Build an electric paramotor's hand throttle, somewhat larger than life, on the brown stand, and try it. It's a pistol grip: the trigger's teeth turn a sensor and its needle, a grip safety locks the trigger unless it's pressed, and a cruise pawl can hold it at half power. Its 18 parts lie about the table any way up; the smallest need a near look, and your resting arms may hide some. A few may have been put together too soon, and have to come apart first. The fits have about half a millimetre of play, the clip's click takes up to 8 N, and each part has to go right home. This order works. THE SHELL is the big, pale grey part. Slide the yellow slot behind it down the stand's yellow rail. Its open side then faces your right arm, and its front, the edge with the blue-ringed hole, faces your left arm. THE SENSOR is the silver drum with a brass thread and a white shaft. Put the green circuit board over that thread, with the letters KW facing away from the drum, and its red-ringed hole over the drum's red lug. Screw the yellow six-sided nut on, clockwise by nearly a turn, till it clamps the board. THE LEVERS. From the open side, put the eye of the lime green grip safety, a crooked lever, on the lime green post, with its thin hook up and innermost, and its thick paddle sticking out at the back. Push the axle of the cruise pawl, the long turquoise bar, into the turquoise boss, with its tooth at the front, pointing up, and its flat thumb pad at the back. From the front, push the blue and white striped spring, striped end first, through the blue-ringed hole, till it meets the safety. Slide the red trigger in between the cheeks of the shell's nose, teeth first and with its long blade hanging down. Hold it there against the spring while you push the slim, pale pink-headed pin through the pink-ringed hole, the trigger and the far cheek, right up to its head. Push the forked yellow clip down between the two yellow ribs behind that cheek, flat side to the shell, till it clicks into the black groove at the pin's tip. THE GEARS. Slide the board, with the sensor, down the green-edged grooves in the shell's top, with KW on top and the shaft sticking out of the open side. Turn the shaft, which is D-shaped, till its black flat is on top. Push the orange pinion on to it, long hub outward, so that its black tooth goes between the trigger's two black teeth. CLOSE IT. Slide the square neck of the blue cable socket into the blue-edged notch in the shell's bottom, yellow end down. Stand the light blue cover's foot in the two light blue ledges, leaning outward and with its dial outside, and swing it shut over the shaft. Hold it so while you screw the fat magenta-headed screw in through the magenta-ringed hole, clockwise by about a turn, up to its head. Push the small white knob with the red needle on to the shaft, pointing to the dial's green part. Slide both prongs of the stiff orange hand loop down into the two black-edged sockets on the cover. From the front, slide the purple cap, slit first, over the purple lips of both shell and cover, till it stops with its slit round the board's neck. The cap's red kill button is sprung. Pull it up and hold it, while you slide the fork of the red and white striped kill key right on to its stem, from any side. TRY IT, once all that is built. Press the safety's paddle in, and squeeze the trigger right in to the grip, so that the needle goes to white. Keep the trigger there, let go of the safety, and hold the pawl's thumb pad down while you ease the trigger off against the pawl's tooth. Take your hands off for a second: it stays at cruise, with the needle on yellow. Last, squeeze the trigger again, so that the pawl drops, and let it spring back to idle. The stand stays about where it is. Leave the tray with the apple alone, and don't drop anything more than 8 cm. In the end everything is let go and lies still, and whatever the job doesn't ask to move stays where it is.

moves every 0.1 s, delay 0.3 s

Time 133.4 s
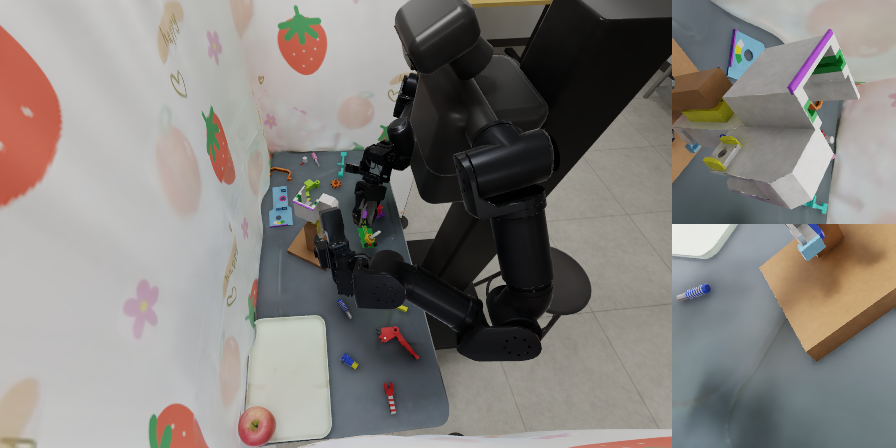C556 R523706392480576438580549534038e576657499 L493687368473556578595502532024e590656303

R494478498504486513490
R494478498504486513490
R494478498503486514490
R494480498503487513490
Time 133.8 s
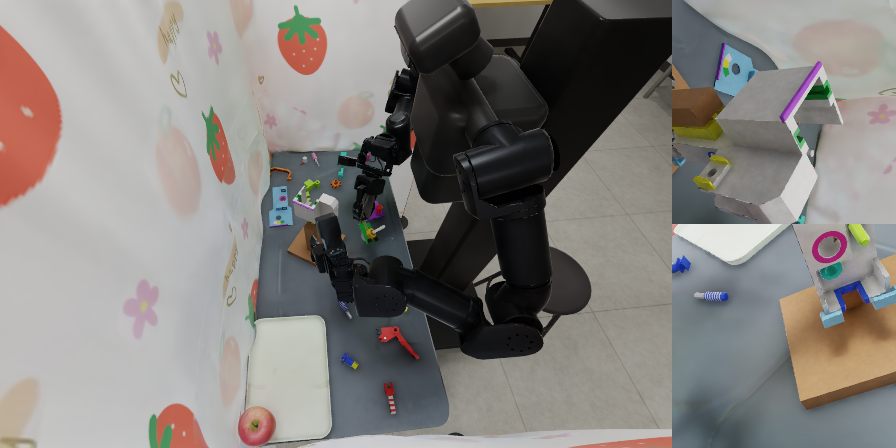C556 R522699392479577440561559553038e569656502 L491686366470553579593500536024e591657306

R495483499503489510490
R496484498502491508490
R497490498500495505490
R498492498500496504490e498499501
